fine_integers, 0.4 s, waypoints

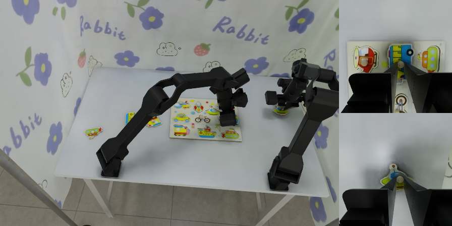R 340 -386 28, 10 0 -100, 1 -100 0, 10. L 268 -141 35, 1 -30 -95, -100 -3 0, 10. Camera -404 56 881, 62 5 -78, 8 -100 0
33978,-38637,2765,31345,150,1567,1011,26796,-14149,3533,20907,-20295,3190,955

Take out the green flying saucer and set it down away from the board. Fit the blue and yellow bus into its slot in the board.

33962,-38463,1924,31282,160,1625,0,26844,-14230,2495,20833,-20341,3226,0
